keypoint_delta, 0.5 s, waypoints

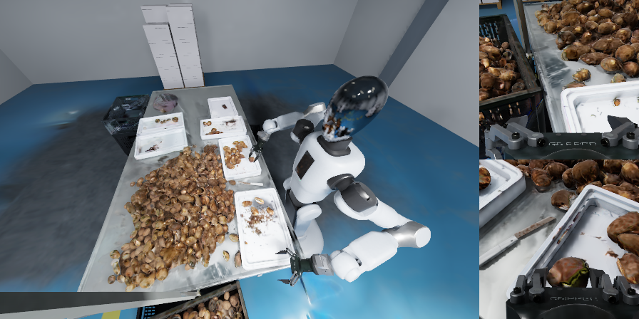R 96 942 852, -44 80 -42, -68 1 73, 53. L 173 909 134, -82 57 6, 6 -2 100, 102. Camera 1052, 0 74 67, 100 0 0

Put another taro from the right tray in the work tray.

R483496350552499503590497410 L500500500500500504500500496
